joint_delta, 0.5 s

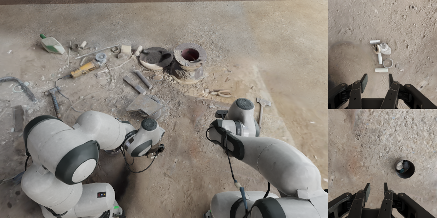R joints 2 -27 -2 -164 0 135 -1, 333 -300 173, -3 3 -100, 0 -100 -3, 34. L joints 11 4 -47 -159 9 158 -59, 293 77 58, -3 3 -100, 24 -97 -4, 51. Camera -95 -26 1170, 53 4 -85, 4 -100 -2

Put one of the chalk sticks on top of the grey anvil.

R500500500500500500500501 L487531524510569510443501
